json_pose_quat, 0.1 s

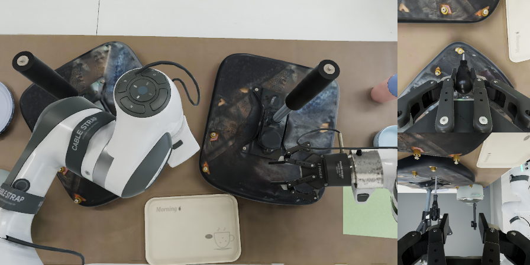R 449 -181 238, -7 91 -42, -100 -7 1, 45. L 540 81 228, -2 0 -100, -98 18 2, 26. Camera 450 15 874, 15 -1 -99, 1 -100 1
{"right": {"position": [0.449, -0.181, 0.238], "rotation": [0.365, -0.615, 0.575, 0.397], "gripper": 0.045}, "left": {"position": [0.540, 0.081, 0.228], "rotation": [0.007, 0.639, -0.769, -0.008], "gripper": 0.026}}

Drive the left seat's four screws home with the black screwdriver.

{"right": {"position": [0.450, -0.181, 0.238]}, "left": {"position": [0.546, 0.077, 0.238], "rotation": [0.001, 0.835, -0.550, -0.005], "gripper": 0.000}}
